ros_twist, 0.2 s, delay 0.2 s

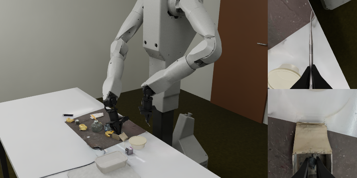R 498 164 32, -10 32 -94, 95 32 0, 12. L 339 247 106, -1 0 -100, -90 44 1, 4. Base. Head 0 57. Camera 1300 1517 901, -53 -78 -34, -83 56 0

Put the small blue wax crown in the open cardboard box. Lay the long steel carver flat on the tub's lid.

right_twist: {linear: {x: -0.014, y: 0.010, z: -0.019}, angular: {x: 0.01, y: 0.02, z: -0.01}}
right_gripper: {position: 0.000}
left_twist: {linear: {x: 0.000, y: 0.000, z: 0.000}, angular: {x: 0.00, y: 0.00, z: 0.00}}
left_gripper: {position: 0.000}
cmd_vel: {linear: {x: 0.000, y: 0.000}, angular: {z: 0.00}}
head: {pan: 0.00, tilt: 0.00}
